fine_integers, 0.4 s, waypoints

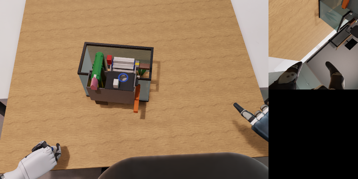R 348 -262 274, 80 25 -54, 20 74 64, 44, tips 11 88 175, 12 147 182, -3 97 122, -22 100 124, -41 101 123. L 327 291 86, 83 0 -56, 0 -100 0, 30, tips -10 96 175, -10 143 186, 4 98 123, 23 100 124, 41 103 123. Camera 109 34 886, 45 -2 -89, -5 -100 0
34847,-26209,27371,6171,21391,6712,4437,1129,8832,17510,1167,14745,18241,-315,9700,12217,-2248,9960,12414,-4110,10116,12345,32702,29148,8613,27696,88,14789,3002,-972,9564,17491,-1034,14340,18614,374,9803,12281,2301,10038,12394,4147,10274,12317

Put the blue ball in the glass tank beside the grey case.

34855,-26213,27395,6171,21384,6715,4878,1128,8838,17509,1166,14688,18242,-315,9700,12216,-2248,9960,12414,-4109,10118,12338,31236,31072,6361,28483,244,13477,3548,-971,9627,17474,-1034,14342,18614,374,9803,12280,2301,10038,12394,4144,10277,12304
